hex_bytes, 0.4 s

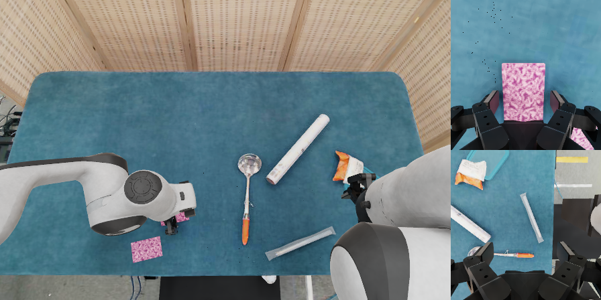R 245 551 72, 1 100 1, -2 1 -100, 85. L -161 857 131, 0 100 0, 23 0 -97, 69. Camera 873, 0 93 37, 100 0 0

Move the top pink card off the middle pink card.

8008008008008008000028088018017F980A7FC7BC
